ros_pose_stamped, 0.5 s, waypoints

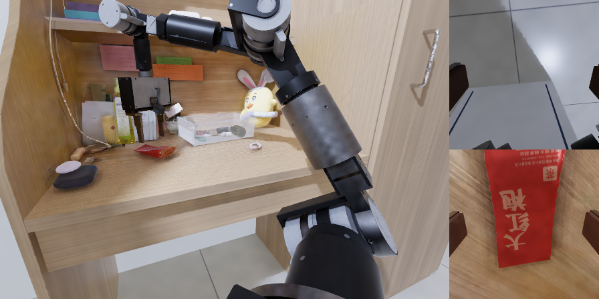R 585 -478 62, 0 0 -100, -1 100 0, 73. L 328 266 -100, 0 6 -100, -71 70 4, 74. Base. Head -62 17. Camera 92 -40 215, 46 -83 -31, -87 -49 -1
right_pose: {position: {x: 0.5848, y: -0.4777, z: 0.0623}, orientation: {x: 0.003, y: -1.000, z: -0.001, w: 0.001}}
right_gripper: {position: 0.0734}
left_pose: {position: {x: 0.3275, y: 0.2657, z: -0.0998}, orientation: {x: -0.385, y: 0.923, z: 0.025, w: 0.013}}
left_gripper: {position: 0.0740}
base: {forward: 0.0000, left: 0.0000, turn_left: 0.000}
head: {pan: -1.081, tilt: 0.299}

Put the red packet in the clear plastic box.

right_pose: {position: {x: 0.5839, y: -0.4780, z: 0.0168}, orientation: {x: 0.003, y: -1.000, z: -0.001, w: 0.001}}
right_gripper: {position: 0.0736}
left_pose: {position: {x: 0.3276, y: 0.2658, z: -0.0998}, orientation: {x: -0.385, y: 0.923, z: 0.024, w: 0.013}}
head: {pan: -1.078, tilt: 0.299}
